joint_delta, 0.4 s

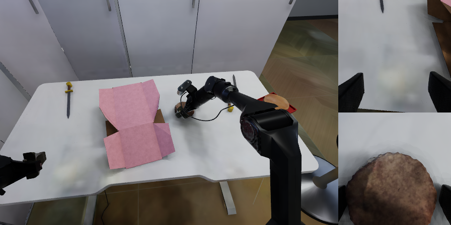R joints 10 129 -100 29 44 -54, 516 -120 16, 35 37 -86, 73 -68 0, 99. L joints 43 40 -44 -31 64 39, 197 325 216, 71 9 -70, 12 -99 -1, 70. Camera -15 -10 607, 65 -5 -76, -7 -100 0

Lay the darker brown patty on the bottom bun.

R500501489490515506501 L500500500500500500501
